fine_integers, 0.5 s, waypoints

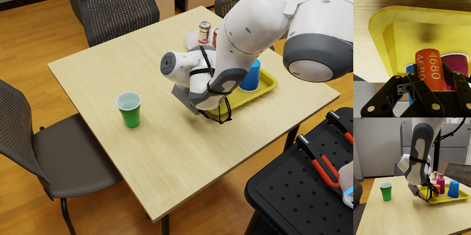R 554 41 66, 0 -70 -71, 100 0 0, 46. Camera 2 669 836, 53 -40 -75, -61 -79 -1
55358,4141,6603,17612,17676,-7249,4575

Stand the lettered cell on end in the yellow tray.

56199,3800,3396,17552,17575,-7344,560
